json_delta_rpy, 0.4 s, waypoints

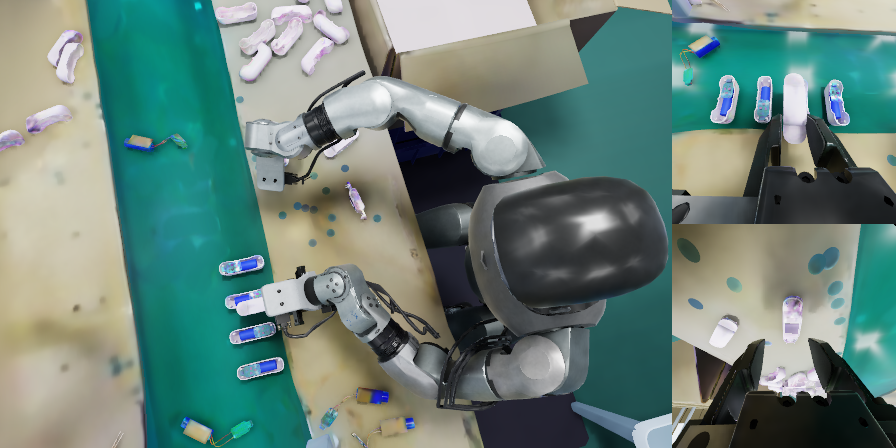R 314 -307 59, -13 -31 -94, 95 -31 -3, 48. L 375 -3 68, 77 2 -64, 7 -100 4, 25. Camera 266 48 864, -3 -21 -98, -99 16 0

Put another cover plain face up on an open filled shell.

{"right": {"position": {"x": 1.8, "y": -17.2, "z": 7.3}, "rotation": {"roll": -5.1, "pitch": 0.2, "yaw": 2.0}, "grip": 0.61}, "left": {"position": {"x": 4.2, "y": 0.3, "z": 1.0}, "rotation": {"roll": 2.5, "pitch": 0.6, "yaw": 0.3}, "grip": 0.00}}
